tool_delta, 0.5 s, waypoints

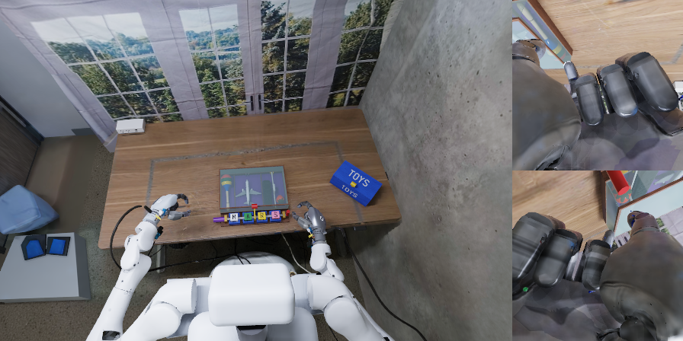R 186 1233 513, -57 66 49, -66 -1 -76, 27, tips -44 -149 241, -41 -183 241, -15 -141 140, 8 -146 132, 23 -149 128. L -295 1163 498, 40 91 15, -35 -1 94, 32, tips -63 140 232, -62 178 231, -27 144 136, -6 144 133, 13 147 129. Camera 1353, 0 86 51, 100 0 0

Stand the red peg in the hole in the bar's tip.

R486479449501501499503 L500500500500500500502t500501500i500499500r500500500l500500500
